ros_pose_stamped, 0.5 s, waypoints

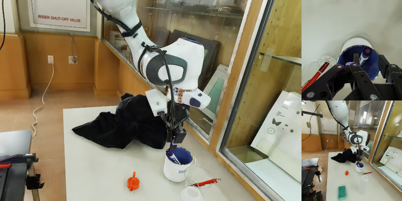R 637 6 135, 0 0 -100, 24 97 0, 37. Camera 284 -464 545, 43 81 -41, 90 -42 12
pose: {position: {x: 0.6374, y: 0.0062, z: 0.1350}, orientation: {x: 0.119, y: 0.993, z: -0.002, w: 0.001}}
gripper: {position: 0.0366}

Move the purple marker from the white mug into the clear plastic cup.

pose: {position: {x: 0.6346, y: 0.0097, z: 0.1030}, orientation: {x: 0.125, y: 0.992, z: 0.000, w: 0.000}}
gripper: {position: 0.0372}
